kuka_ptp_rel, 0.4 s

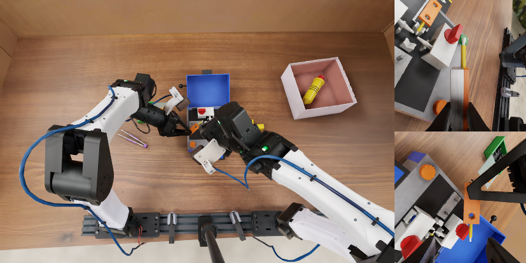R joints 41 77 53 -27 -5 -99, 262 -3 163, 42 48 -77, 48 61 64, 43. L joints -10 109 72 -63 57 45, 278 57 123, -24 -82 -53, -65 -27 71, 13. Camera 63 31 787, 31 -1 -95, -1 -100 0

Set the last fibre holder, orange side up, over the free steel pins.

R: PTP_REL {A1 0.58, A2 2.15, A3 0.95, A4 1.34, A5 0.33, A6 0.61}
R: GRIP(44.4)
L: PTP_REL {A1 -0.01, A2 -0.17, A3 -0.17, A4 0.07, A5 0.15, A6 -0.13}
L: GRIP(7.2)
